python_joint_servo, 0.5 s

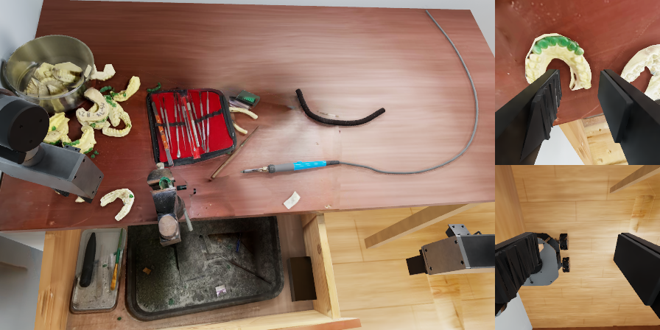R joints 128 -59 -64 -102 42 147 18, 347 -457 56, 1 0 -100, -3 -100 0, 72. L joints 5 112 -117 -48 18 118 -7, 528 187 33, 3 -1 -100, -33 -95 0, 36. Camera 298 -62 623, 41 -11 -90, -8 -99 9
right.servo_j([2.233, -1.032, -1.122, -1.776, 0.732, 2.558, 0.316])
right.gripper.move(0.072)
left.servo_j([0.087, 1.956, -2.044, -0.830, 0.314, 2.061, -0.120])
left.gripper.move(0.036)

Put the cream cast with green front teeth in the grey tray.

left.servo_j([0.141, 1.945, -1.963, -0.818, 0.230, 2.018, -0.168])
left.gripper.move(0.030)
